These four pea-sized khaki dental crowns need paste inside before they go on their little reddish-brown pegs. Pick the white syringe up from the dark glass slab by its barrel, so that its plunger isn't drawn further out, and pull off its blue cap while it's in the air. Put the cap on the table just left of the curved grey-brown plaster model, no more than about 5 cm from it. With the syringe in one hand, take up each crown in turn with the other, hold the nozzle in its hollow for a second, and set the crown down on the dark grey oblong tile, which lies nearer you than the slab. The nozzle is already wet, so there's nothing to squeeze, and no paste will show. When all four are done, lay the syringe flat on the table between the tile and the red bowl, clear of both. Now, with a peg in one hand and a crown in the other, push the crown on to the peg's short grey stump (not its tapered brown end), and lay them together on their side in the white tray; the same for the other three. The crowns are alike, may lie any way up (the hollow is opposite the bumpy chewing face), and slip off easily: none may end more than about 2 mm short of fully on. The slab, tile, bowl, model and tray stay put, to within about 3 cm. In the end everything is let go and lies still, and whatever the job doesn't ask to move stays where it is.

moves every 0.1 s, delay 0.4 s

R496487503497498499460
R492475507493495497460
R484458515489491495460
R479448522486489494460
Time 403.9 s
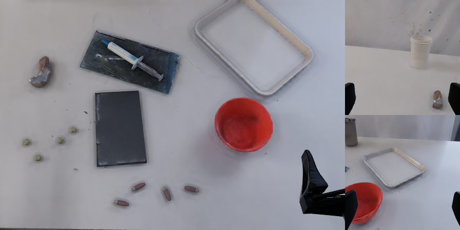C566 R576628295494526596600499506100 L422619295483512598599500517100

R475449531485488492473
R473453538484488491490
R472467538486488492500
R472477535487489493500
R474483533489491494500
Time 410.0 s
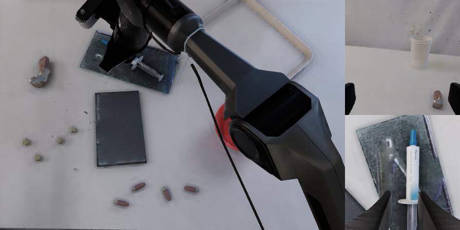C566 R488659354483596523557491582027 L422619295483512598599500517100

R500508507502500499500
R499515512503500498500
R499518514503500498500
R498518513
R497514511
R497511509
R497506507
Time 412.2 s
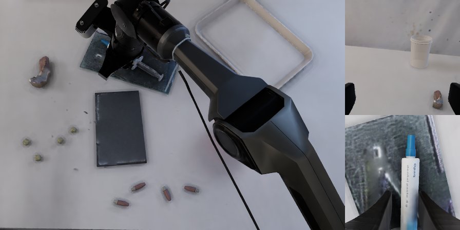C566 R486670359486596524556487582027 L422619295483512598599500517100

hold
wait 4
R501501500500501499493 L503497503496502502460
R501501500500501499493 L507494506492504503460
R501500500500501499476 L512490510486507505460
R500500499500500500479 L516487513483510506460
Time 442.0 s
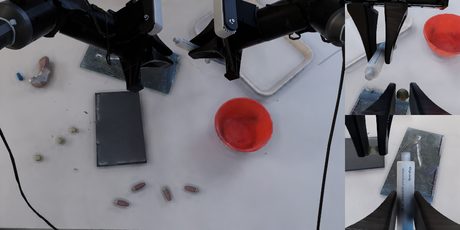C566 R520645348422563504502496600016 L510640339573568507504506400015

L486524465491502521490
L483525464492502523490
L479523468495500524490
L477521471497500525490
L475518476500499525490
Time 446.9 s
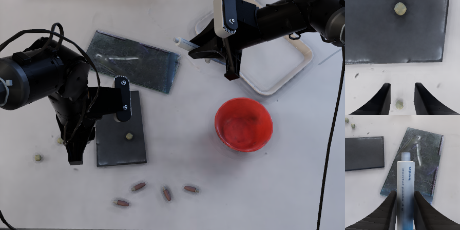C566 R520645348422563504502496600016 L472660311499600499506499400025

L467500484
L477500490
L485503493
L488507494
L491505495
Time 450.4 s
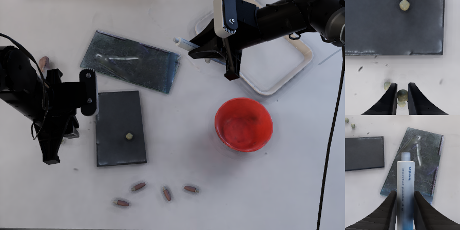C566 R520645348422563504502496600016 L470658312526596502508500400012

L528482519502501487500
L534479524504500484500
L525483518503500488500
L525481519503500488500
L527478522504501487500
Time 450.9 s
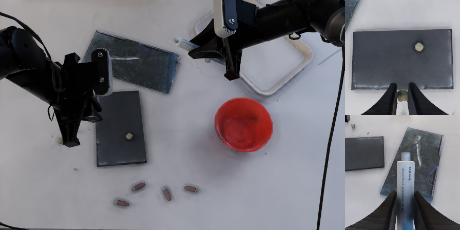C566 R520645348422563504502496600016 L481654320542591504508501400012

L531475526505501485500
L536468531507501481500
L539463536509500478500
L540457539510500477500
L538454540511500477500
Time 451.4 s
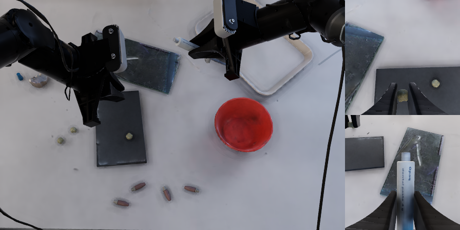C566 R520645348422563504502496600016 L490649328556583508510504401011

L529466528508500483500
L520480516505500489500
L514490507502501494500
L512493504502502496500
L512493504502502497500
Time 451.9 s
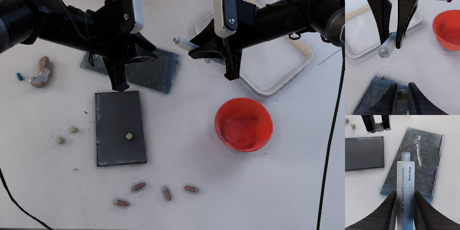C566 R520645348422563504502496600016 L504637343575563518514513402011

L514492503502502497500
L511492502502501497500
L509492501502501498500
L506492501
L505492501
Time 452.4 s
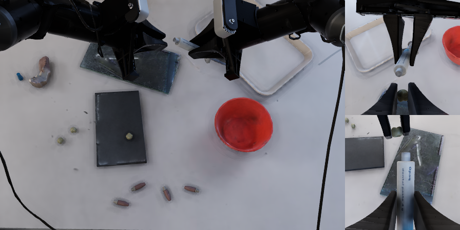C566 R520645348422563504502496600016 L508635347579558520515514402011

L505492501
L505492501
L504494500
L502496499
L501497499
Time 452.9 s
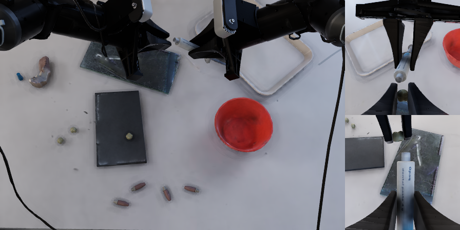C566 R520645348422563504502496600016 L509635347580557521515514402011

L501498499
L501498500
hold
hold
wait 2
L502500500
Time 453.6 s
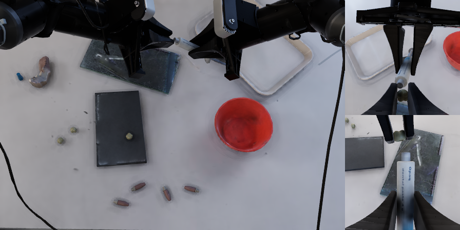C566 R520645348422563504502496600016 L510634347580556521514515402011

L503501501
L505502501500501500500
L505504501
L503506501
L501506501
L500505501
L500504501
L500504501
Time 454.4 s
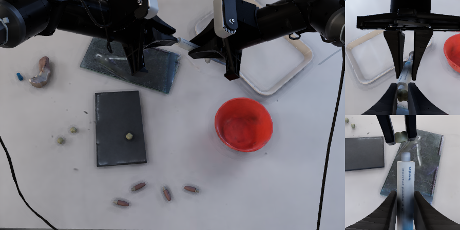C566 R520645348422563504502496600016 L512633347581556520513516402011

L500504501
L500503501
hold
hold
hold
L501502501
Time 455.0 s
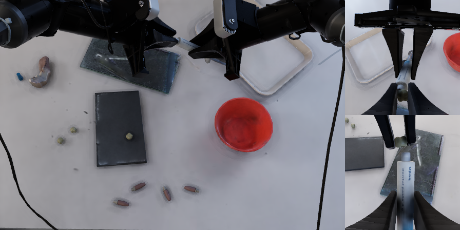C566 R520645348422563504502496600016 L512634347580556520513516402011

L503504501499501500500
L503504501
L503503501
L502502500
L502501500
L501501501
L501500501
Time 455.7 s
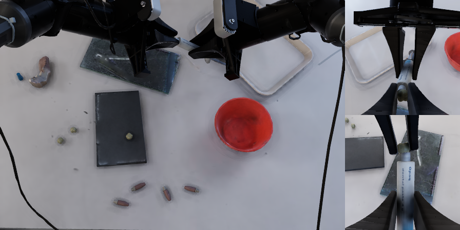C566 R520645348422563504502496600016 L513635348580556519513515402011

L501500501
hold
L501501500
hold
L500501500500501500500
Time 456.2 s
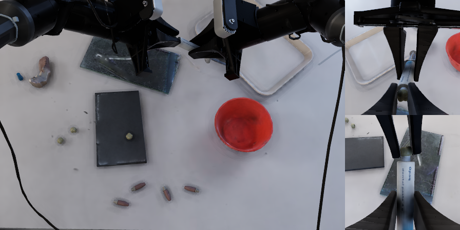C566 R520645348422563504502496600016 L513636349581556519513515402011

L500501500
hold
hold
hold
hold
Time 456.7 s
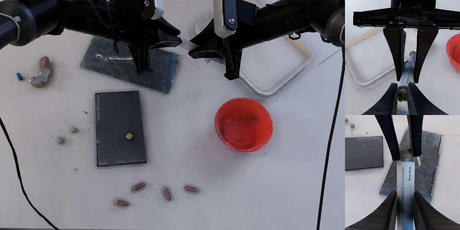C566 R520645348423563504502496600016 L514636349581556519512515402011

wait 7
L500500500
L492494498
L483488496
L483493489498501503500
L486499484496502506500
L493513475492504511500
L497524468488506514500
L497529464487506517500
L496530464487506519500
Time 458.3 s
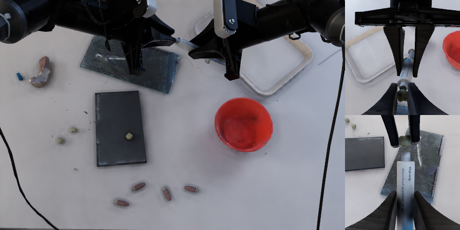C566 R520645348422563503502496600016 L511634348580557517510515402011

L492530468489504521500
L489529472490503522500
L486527477493501523500
L484526480494500523500
L482524484496499524500
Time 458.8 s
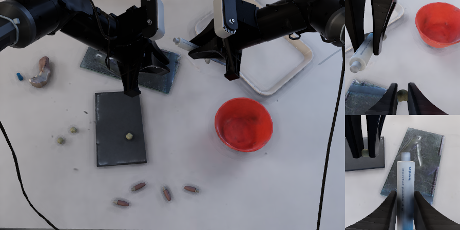C566 R520645348422563503502496600016 L509643336567574501501501400011

L481522487498499524500
L479519492500498524500
L478516495502497523500
L478513499504496523500
L478510502506495522500
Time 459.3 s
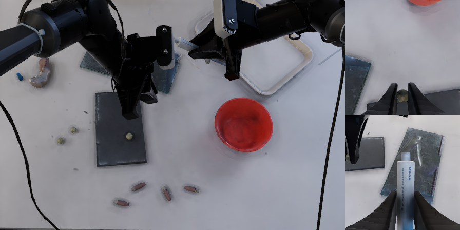C566 R520645348422563503502496600016 L503654327540591492499491400011

L483510504507496517500
L487510505506497513500
L493513504504498508500
L496515503503499504500
L499514502
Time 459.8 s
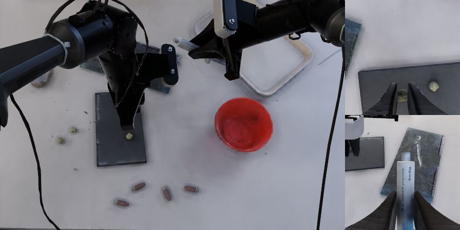C566 R520645348422563504502496600016 L495660325510599496505495400011

L500513501
L501513501
L501512501
L501512500
L501512500
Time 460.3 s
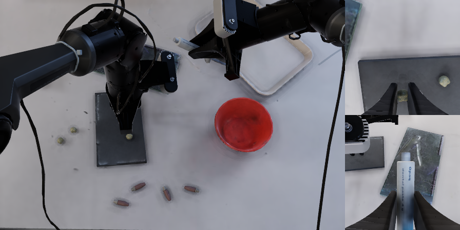C566 R520645348422563504502496600016 L492664326500600499507499400011

L501510500
L501507500
L501504500
L501503500
L501503500
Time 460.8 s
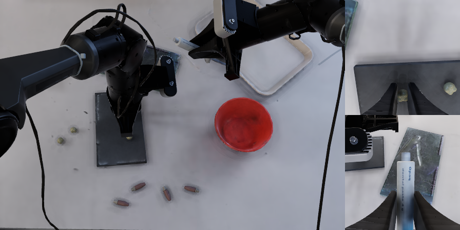C566 R520645348422563504502496600016 L492668326500600499507499400011

L501502500
hold
hold
hold
L500501500500500500514
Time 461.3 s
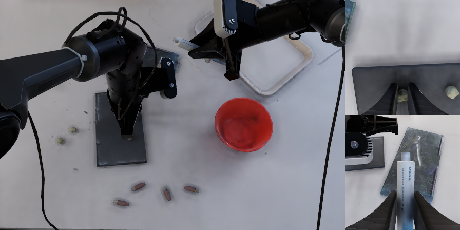C566 R520645348422563504502496600016 L492669326501600500507500400011

L500501500500500500514
L500500500500500500509
hold
hold
hold
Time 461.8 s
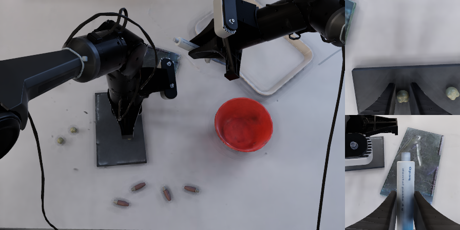C566 R520645348422563504502496600016 L493669326501600500507500400023

L499487500
L499474500
L491468498500504500500
L483467496501509500500
L472478493501516500500
L462489489500520501500
L458497485500522501500
L459499484500523500500
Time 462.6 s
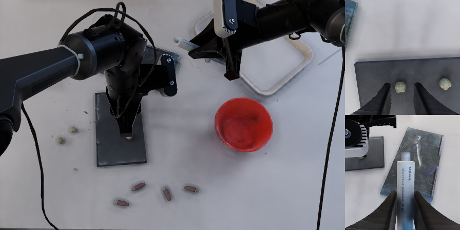C566 R520645348422563504502496600016 L492664325501600500505500400024

L461500484501524499500
L463500483502524499500
L465501481502523499500
L469501481502521499500
L478500488501515499500
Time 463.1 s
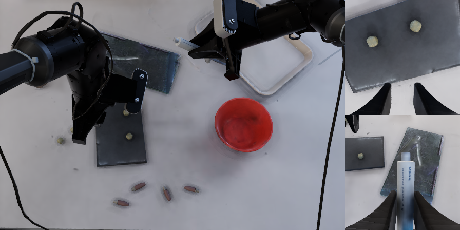C566 R520645348422563504502496600016 L475661318499600498474498404024

L484502492501511499500
L488505493501508499500
L492509495502505499500
L496511498501503498500
L498511501
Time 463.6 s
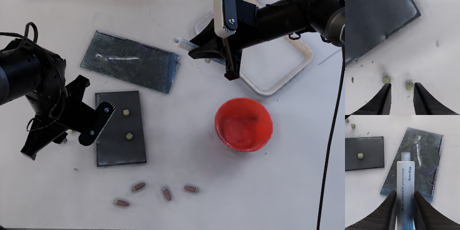C566 R520645348422563504502496600016 L465662311499600498450498413024

L499508502
L499508500
L499508499
L499510499
L499510499
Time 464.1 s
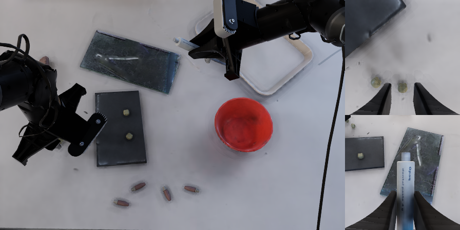C566 R520645348422563504502496600016 L462666309500600500445500417024

L499510500
L499507499
L499504499
L499502499
L499502499
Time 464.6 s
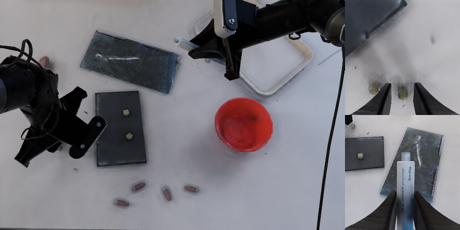C566 R520645348422563504502496600016 L462669309500600500445500417024

L499502499
hold
hold
hold
hold
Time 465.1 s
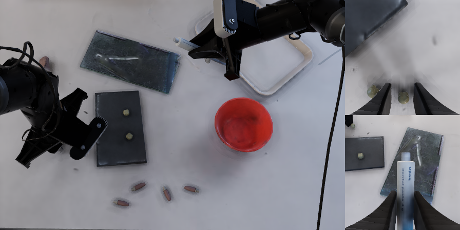C566 R520645348422563504502496600016 L462670309500600500445500417024

hold
L500500500500500500484
L500500500500500500484
L500500500500500500492
hold
hold
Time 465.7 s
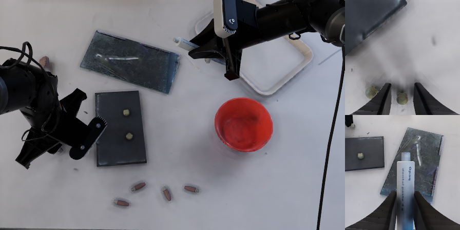C566 R520645348422563504502496600016 L462671309501600500445500416020

hold
L500487500501499500500
L500475501
L501476505506493498500
L501481510510487496500
L501488514514483494500
L501492515515481492500
